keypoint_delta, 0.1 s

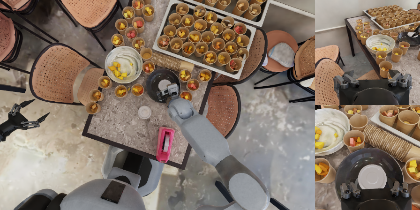R 44 966 149, -16 87 47, 95 0 31, 74. L -522 790 32, 53 59 61, 75 1 -66, 90. Camera 1053, 0 100 5, 100 0 0

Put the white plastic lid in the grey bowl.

R495515502507499502495499499
